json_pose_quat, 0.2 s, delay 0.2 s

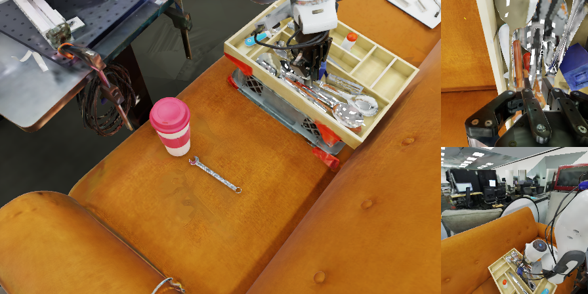R 547 211 163, 32 -8 -95, 24 97 0, 21. Camera 611 -325 730, -25 38 -89, 85 53 -1
{"arm": {"position": [0.547, 0.211, 0.163], "rotation": [0.164, 0.118, 0.979, -0.020], "gripper": 0.021}}

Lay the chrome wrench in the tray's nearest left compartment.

{"arm": {"position": [0.533, 0.195, 0.207], "rotation": [0.150, 0.114, 0.982, -0.021], "gripper": 0.027}}
